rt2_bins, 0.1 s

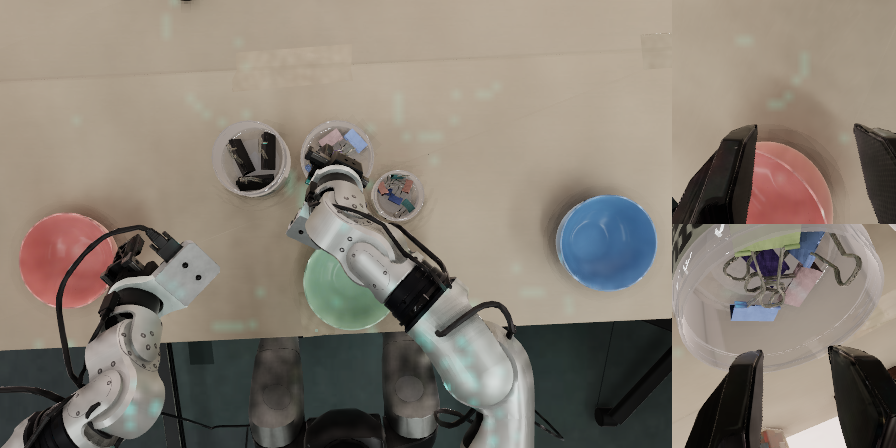R 409 -6 81, 47 -2 -88, 47 85 23, 28. L 295 227 111, 47 15 -87, -74 -48 -48, 44. Camera 338 -4 722, -2 1 -100, -3 -100 -1

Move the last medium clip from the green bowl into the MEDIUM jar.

0 125 125 132 130 128 125 115 128 128 128 128 128 128 115
